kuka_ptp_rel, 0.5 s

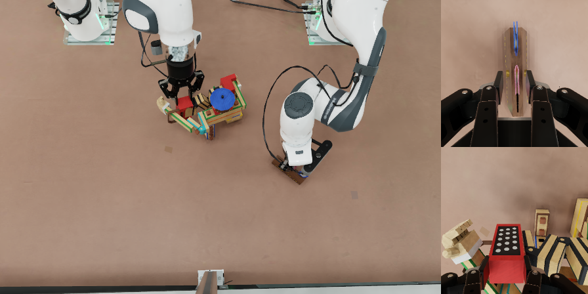R joints 67 11 -19 -120 -18 141 -140, 437 -83 199, 29 -2 -96, -34 93 -13, 45. L joints -26 33 3 -105 19 140 -87, 622 286 72, 17 19 -97, 74 -67 0, 31. Camera 885 16 1050, -32 2 -95, 1 100 2

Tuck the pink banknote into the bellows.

R: GRIP(3.8)
L: PTP_REL {A1 0.14, A2 0.15, A3 -0.21, A4 0.34, A5 0.16, A6 -0.46, A7 0.05}
L: GRIP(0.4)
